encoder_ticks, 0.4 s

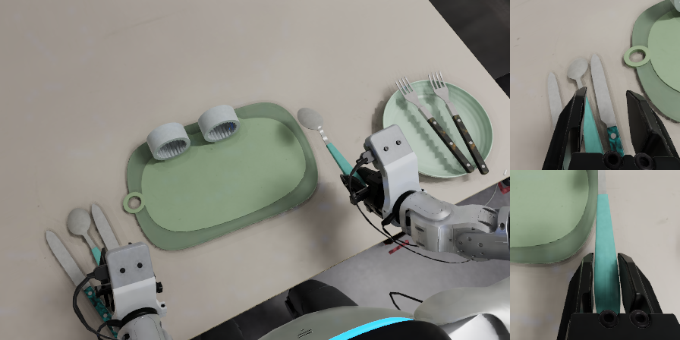R joints -16 -99 64 -45 92 -12 -30, 240 -192 65, 74 14 -65, 11 -99 -9, 20. L joints 10 64 -25 -48 -51 33 54, 264 186 69, 90 11 -42, -7 -92 -39, 33. Camera 86 39 675, 34 -14 -93, -38 -92 0
1865,916,2772,1532,3092,1908,1703,20,2158,2771,1769,1498,1465,2422,2661,33

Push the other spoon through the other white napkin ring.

1756,1158,2762,1483,3081,2047,1453,0,2222,2782,1870,1477,1281,2379,2704,34
